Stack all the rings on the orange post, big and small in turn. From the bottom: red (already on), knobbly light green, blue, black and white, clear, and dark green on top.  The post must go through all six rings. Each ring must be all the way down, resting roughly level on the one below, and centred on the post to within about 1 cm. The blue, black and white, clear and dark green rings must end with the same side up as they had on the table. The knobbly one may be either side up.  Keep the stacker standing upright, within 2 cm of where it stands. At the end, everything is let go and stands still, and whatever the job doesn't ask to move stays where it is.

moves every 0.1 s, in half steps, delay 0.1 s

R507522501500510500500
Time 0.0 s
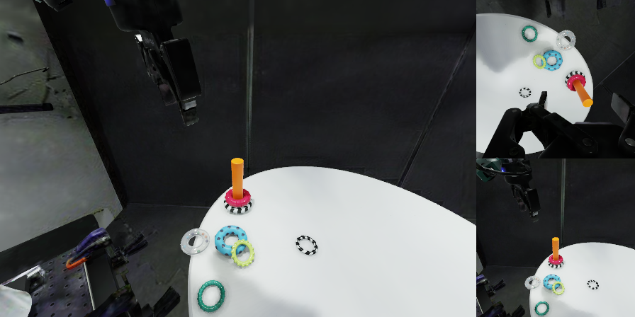C527 R476516325507597522441486580088e363442259

R514546502501522501500
R524572503500534503500
R531588501500540503500
R530582500499538501500
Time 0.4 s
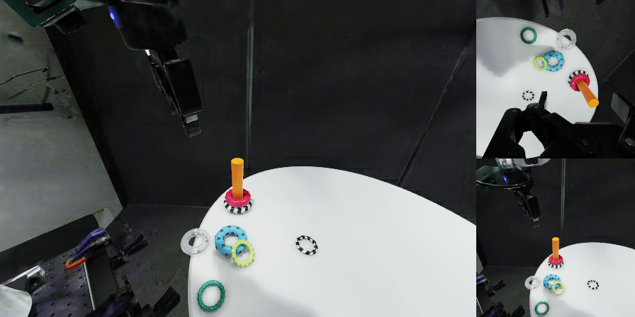C527 R478522326508597521449485585088e365441261

R531584501499540501500
R533584502501542501500
R530574503501538501500
R531578501501540501500
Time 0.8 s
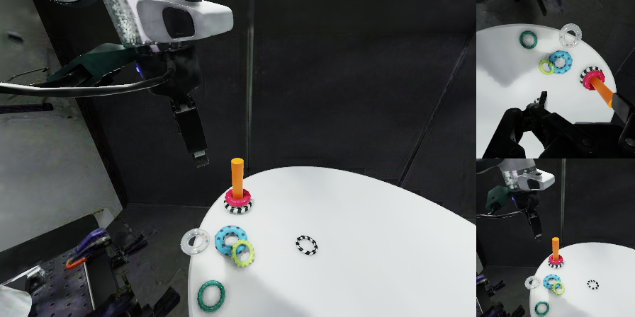C527 R482535326510598519466485593088e370439266

R531582501501542501500
R528574501501538501500
R530580503501540501500
R533584502501542501500
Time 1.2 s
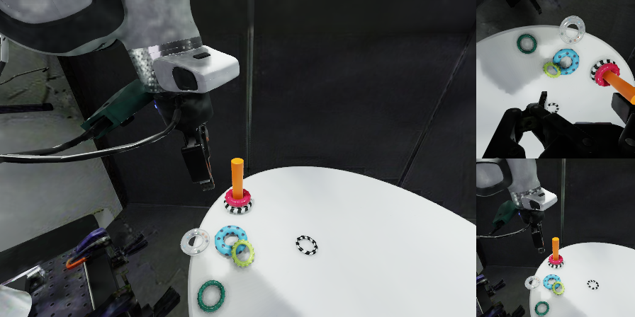C527 R485547326513598517484485598088e376437272

R530576503501540501500
R531582501500540503500
R533586502500544503500
R531576501501538501500
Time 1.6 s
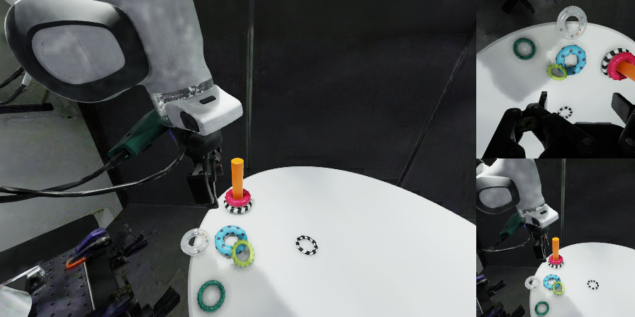C527 R489558326515598514504485599088e385436278

R533582502501540501500
R536586502501542501500
R533576502500538503500
R536580505500540503500
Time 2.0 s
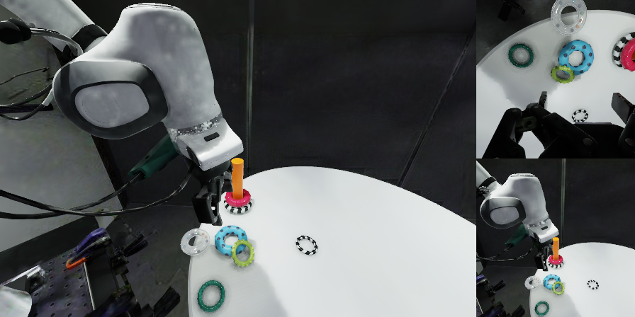C527 R492570326516598511523485596088e395437285

R541582505501542501500
R543576506501540501500
R540578506501538501500
R539572508501534501500
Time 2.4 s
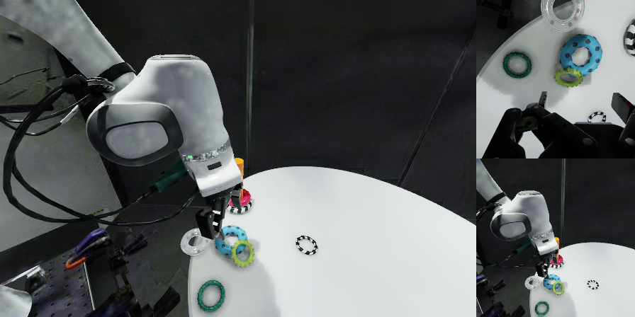C527 R495582326517598508541486590088e406440292

R537564509501532501500
R533554511501528501500
R528538511501520501500
R523530513503518500500
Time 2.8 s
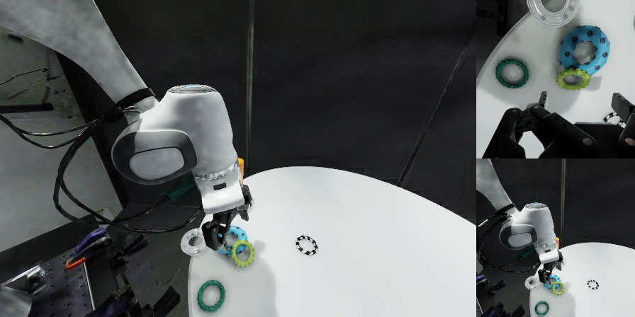C527 R498591326516598505554486583088e414444298

R522524511503516500500
R519522512501514499500
R518520510501512499500
R518520510501512499500
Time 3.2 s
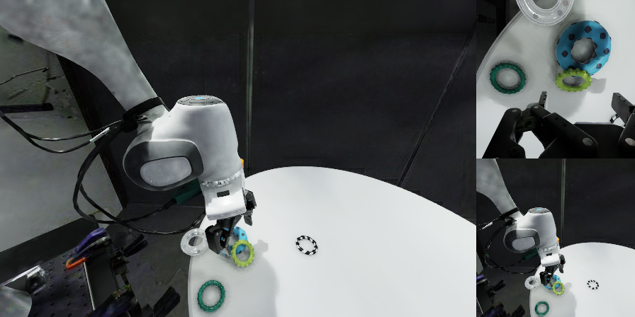C527 R500595326516599505559487580088e418447300

R517520508501512499500
R517518508501512499500
R516512506501510499500
R513508506501506499500
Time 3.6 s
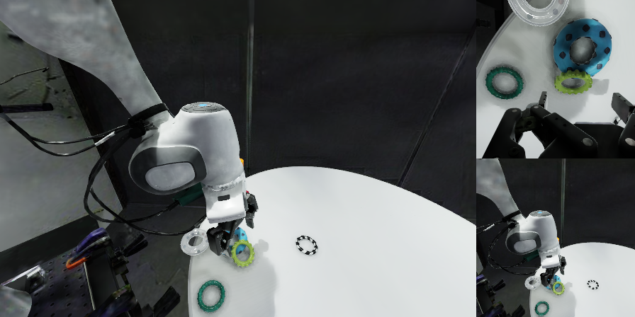C527 R501598327516599504562487577088e420448302

R512502505
R512500505
R510498506
R510498506
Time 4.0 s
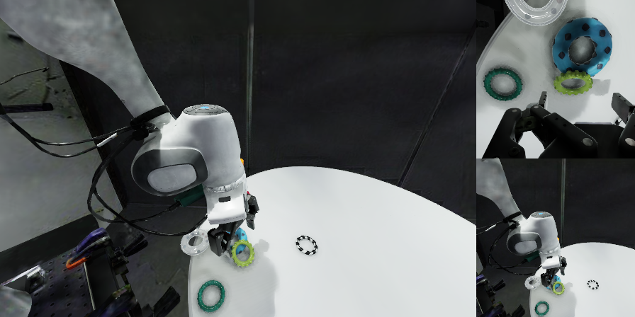C527 R501599327516599504563487576088e421449303

R509500505
R506502503
hold
hold
